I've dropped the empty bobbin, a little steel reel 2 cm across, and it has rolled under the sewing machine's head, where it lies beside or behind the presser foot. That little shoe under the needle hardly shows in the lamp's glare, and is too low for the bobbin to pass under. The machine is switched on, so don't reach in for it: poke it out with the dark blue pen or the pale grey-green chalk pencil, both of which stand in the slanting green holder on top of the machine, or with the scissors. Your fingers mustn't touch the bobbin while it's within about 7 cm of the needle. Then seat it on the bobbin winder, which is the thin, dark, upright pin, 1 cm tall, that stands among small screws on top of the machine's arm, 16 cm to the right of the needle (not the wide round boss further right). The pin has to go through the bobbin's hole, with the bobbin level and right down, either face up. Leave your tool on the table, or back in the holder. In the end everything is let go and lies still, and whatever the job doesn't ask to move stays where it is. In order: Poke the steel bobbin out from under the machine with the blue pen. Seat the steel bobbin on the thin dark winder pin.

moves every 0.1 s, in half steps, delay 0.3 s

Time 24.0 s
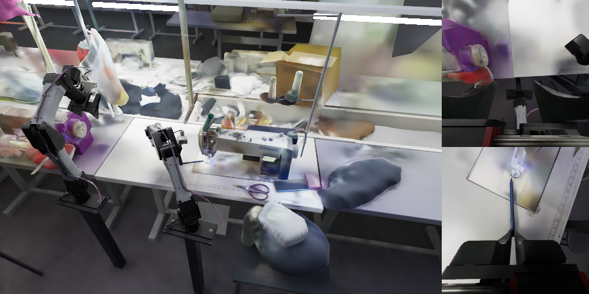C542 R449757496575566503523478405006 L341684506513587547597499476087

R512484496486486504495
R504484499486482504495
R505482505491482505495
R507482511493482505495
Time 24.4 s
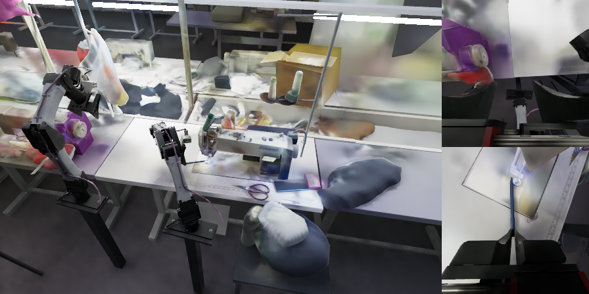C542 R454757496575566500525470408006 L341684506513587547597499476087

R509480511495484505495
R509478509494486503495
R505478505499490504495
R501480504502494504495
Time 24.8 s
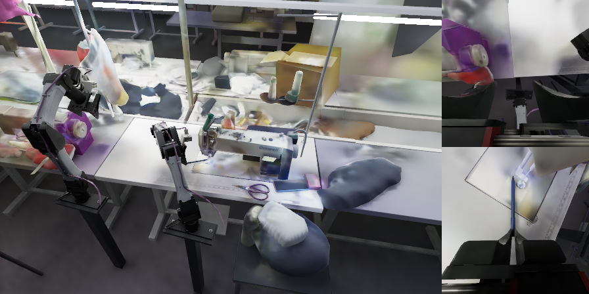C542 R455757497575566502533464413006 L341684506513587547597499476087

R499480504504498503495
R498480500504500503495
R497480504507500505495
R497480504507500505495
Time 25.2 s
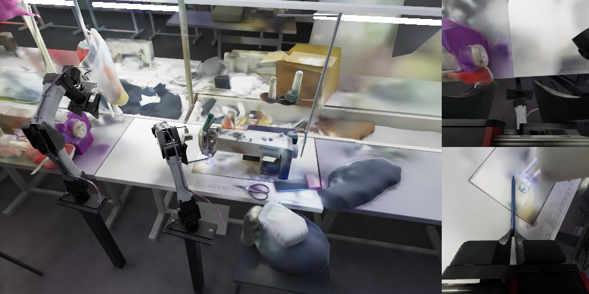C542 R456757498575566503536462415006 L341684506513587547597499476087

R498480502505500505495
R500482498
R499492496
R499500496
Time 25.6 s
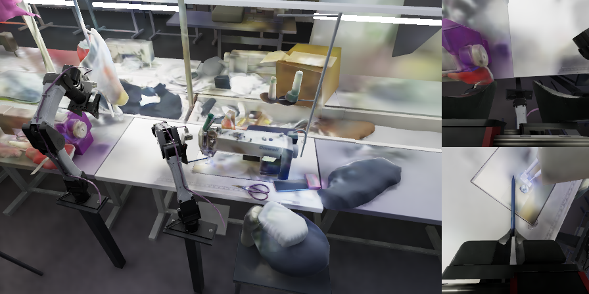C542 R455756499574567504537464414006 L341684506513587547597499476087

R499506496
R500506498
R500504498
hold
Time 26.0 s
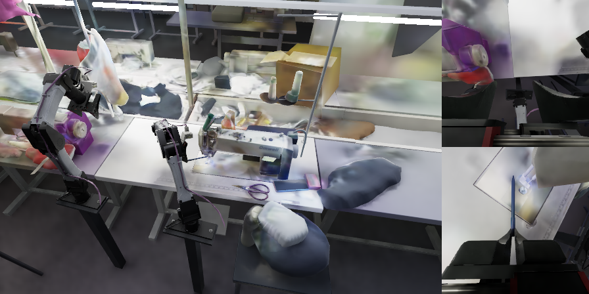C542 R455754499573568505538465414006 L341684506513587547597499476087

hold
R490498497502506502495
R477492495502512504495
R471486492507524507495
R463488497515532510495
R465504492516538512495
R466514488514542512495
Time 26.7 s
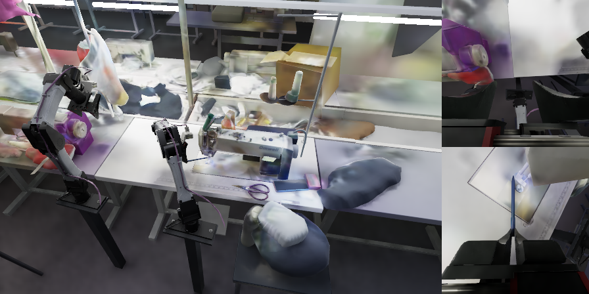C542 R455751497572569500534465413006 L341684506513587547597499476087

R472522487513538510495
R479530491511536509495
R487534492507528505495
R493536493502520502495
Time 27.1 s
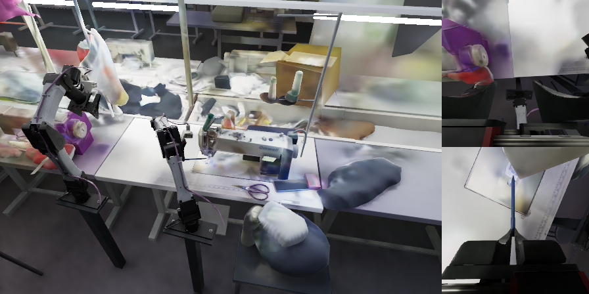C542 R452748495567574493519474406006 L341684506513587547597499476087

R497532492500512500495
R503534494498508498495
R507534495496506499495
R510530497496504499495
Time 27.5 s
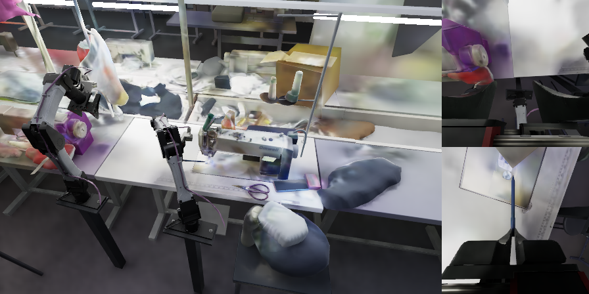C542 R450750495564576490511479403006 L341684506513587547597499476087

R510528497496504497495
R507524495496502497495
R508522497496502497495
R506520497496502497495
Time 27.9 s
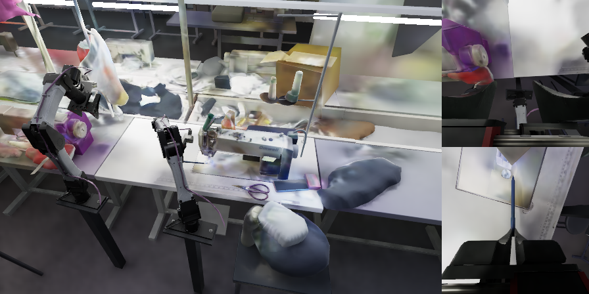C542 R451752495564576489509479403006 L341684506513587547597499476087

R506518497
R504520498
R503518496
R504518498
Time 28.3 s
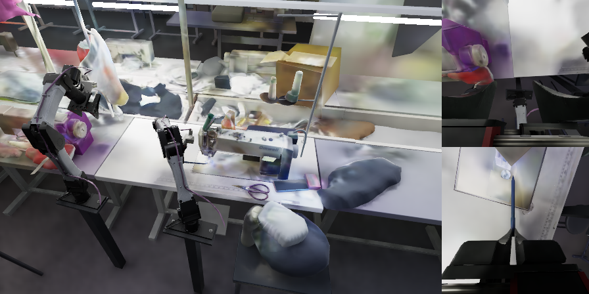C542 R451753495564576489509479403006 L341684506513587547597499476087

R503518496
R504518498
R504518498
R502514498
R502506500
R500504500
hold
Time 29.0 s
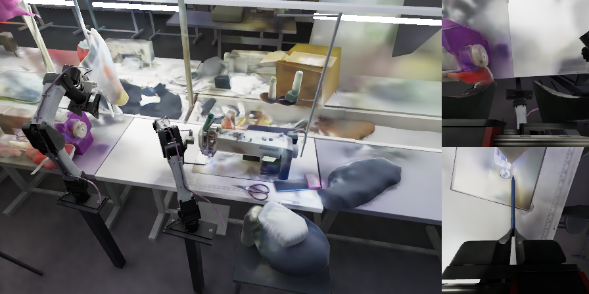C542 R452754494565575488508477403006 L341684506513587547597499476087

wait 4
R500502500498498500495
R502500500498496500495
R502500502494492501495
R502500502492488501495
R504498503492484501495
R505494505492482503495
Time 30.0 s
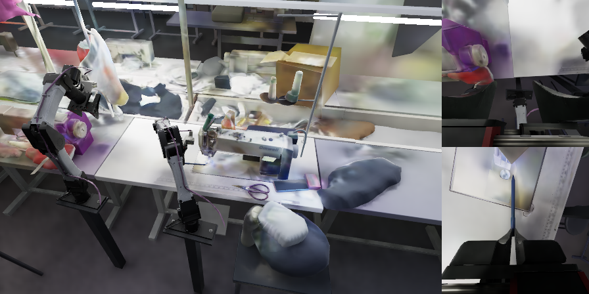C542 R452755494565575488508477403006 L341684506513587547597499476087

R507492507490480503495
R509490507490478501495
R509488509490478501495
R509488511490476501495
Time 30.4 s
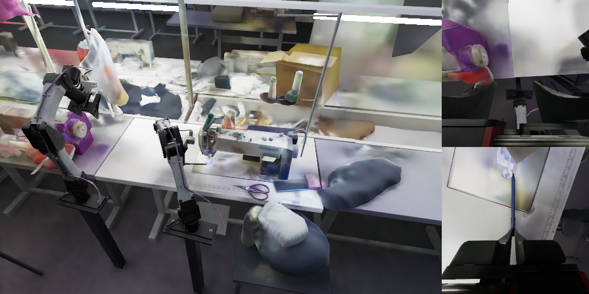C542 R453756494565575488514472405006 L341684506513587547597499476087

R510488515492476501495
R510486517492476501495
R510486519494478499495
R511484521496478501495
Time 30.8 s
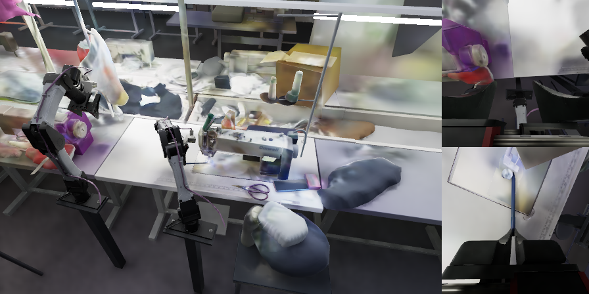C542 R454756495565575489523467408006 L341684506513587547597499476087

R509486525500482500495
R509484523500484500495
R505484520502488500495
R502484518504490499495
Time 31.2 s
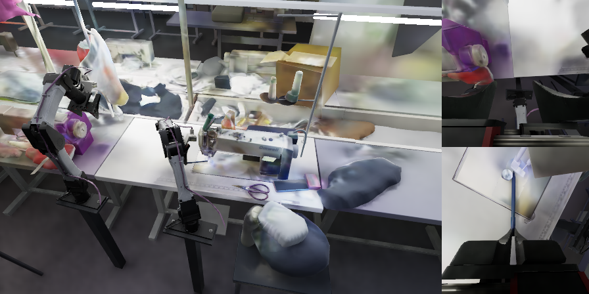C542 R455756496565576491531463412006 L341684506513587547597499476087

R500484516506492499495
R500484514506494499495
R500484512504494499495
R500484512504494499495
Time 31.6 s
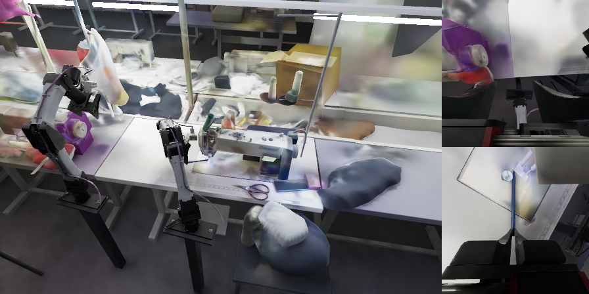C542 R456756497565576492533463413006 L341684506513587547597499476087

R500484512506496499495
R499486510506498499495
R499486508
R499486506
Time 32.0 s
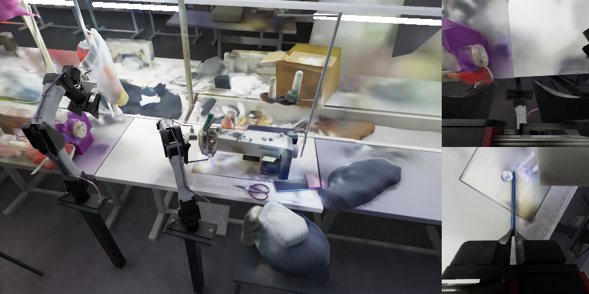C542 R456756497565576493535463414006 L341684506513587547597499476087

R501490504
R500492502
R500492502
R498492500
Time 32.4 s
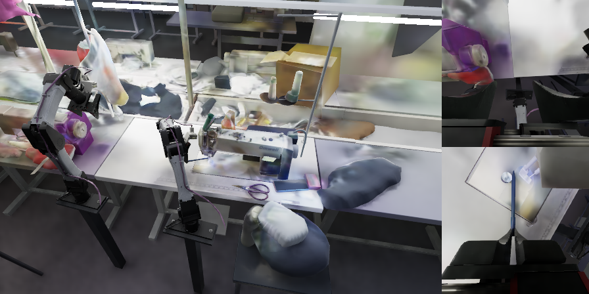C542 R456755499565576495535464414006 L341684506513587547597499476087

R498492500
R498492500
R498492500
R498494500
R500494500
R500496500
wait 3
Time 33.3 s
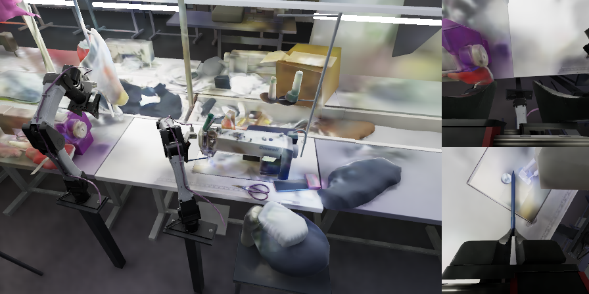C542 R456754499565576496535465413006 L341684506513587547597499476087

hold
R501500496496498501495
R503500492492496501495
R503502490490494503495
R502504488486494504495
R504506487486494504495
R502508488487496506495
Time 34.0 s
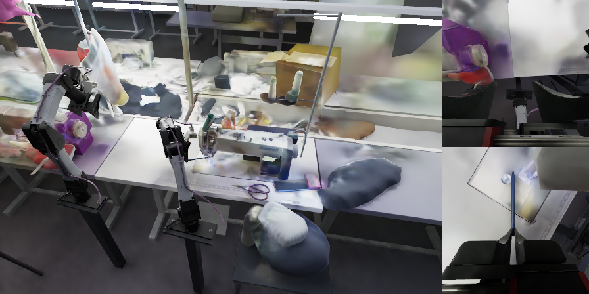C542 R456754499565576496536464414006 L341684506513587547597499476087

R503508490488498504495
R503508492488498504495
R501510496491498505495
R502512502495498505495
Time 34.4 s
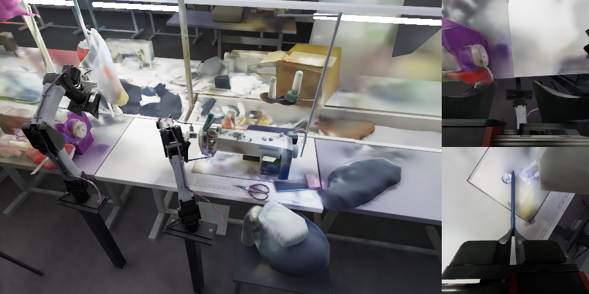C542 R456754498565576495539462416006 L341684506513587547597499476087

R503512508497496504495
R502512514499494504495
R499512520501492504495
R497512525501490504495
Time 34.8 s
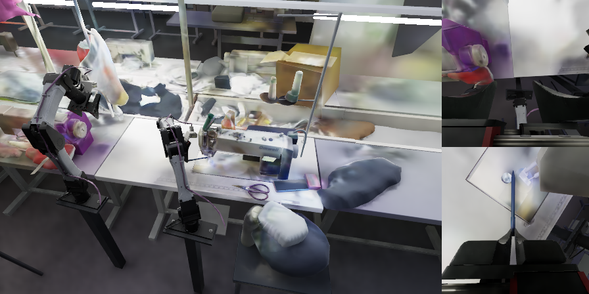C542 R456754498564576495540461417006 L341684506513587547597499476087

R494510529505488505495
R490512532505488505495
R488512530505488505495
R484510532507488505495
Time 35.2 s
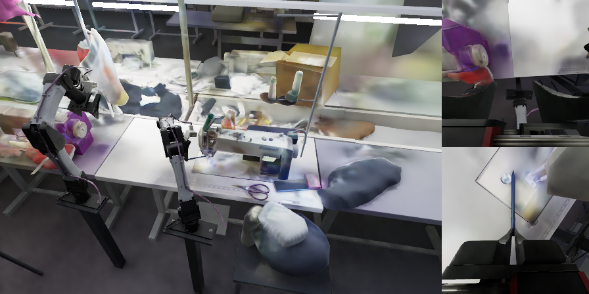C542 R455754502562578501545465418006 L341684506513587547597499476087

R480510535509488507495
R478508535509490507495
R485508522505492505495
R482508520505492505495
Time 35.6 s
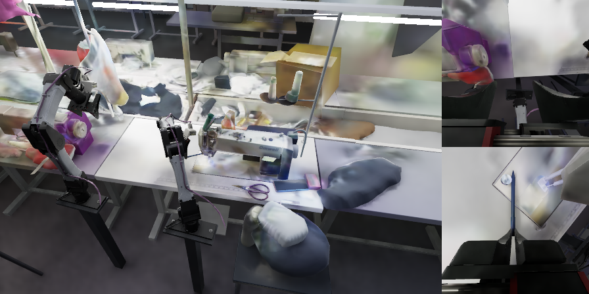C542 R453755508560580509550472418006 L341684506513587547597499476087

R480510519503492506495
R480510517503492506495
R480510515503492506495
R479510513501492504495
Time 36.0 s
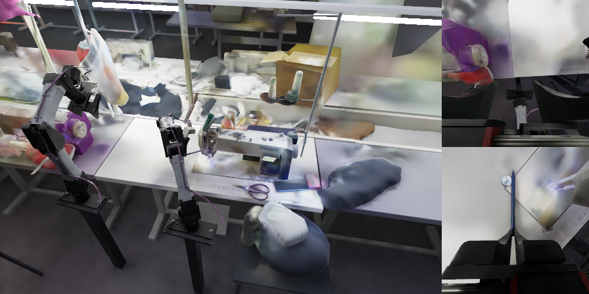C542 R452755512558580515552478418006 L341684506513587547597499476087

R479510511499490504495
R476510515501488504495
R476512515501488506495
R479512509497490504495
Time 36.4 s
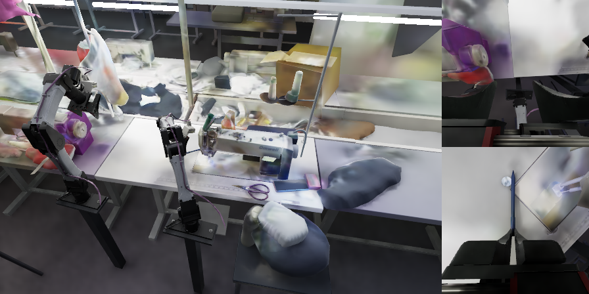C542 R451754514556581518554481418006 L341684506513587547597499476087

R482512502494492503495
R484512502496494502495
R488518498494494503495
R489520495494496501495
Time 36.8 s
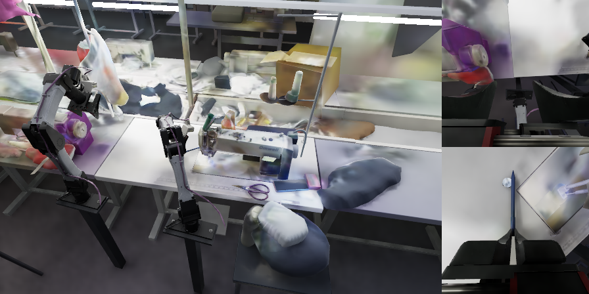C542 R449754517554581522557484419006 L341684506513587547597499476087

R489520495494496501495
R489520495494496501495
R494518497494498501495
R498518498
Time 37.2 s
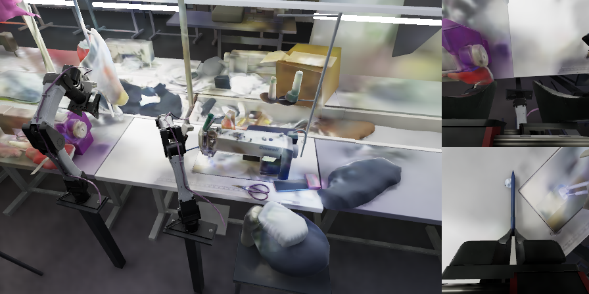C542 R449754517554581523558484420006 L341684506513587547597499476087

R500518498
R501518494
R501516494
R501514494
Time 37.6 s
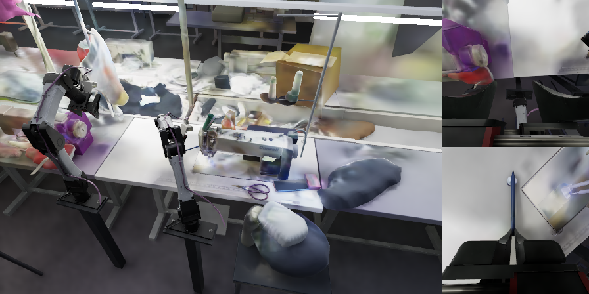C542 R448754518553581523559485420006 L341684506513587547597499476087

R499512494
R499508496
R499504496
R500502498
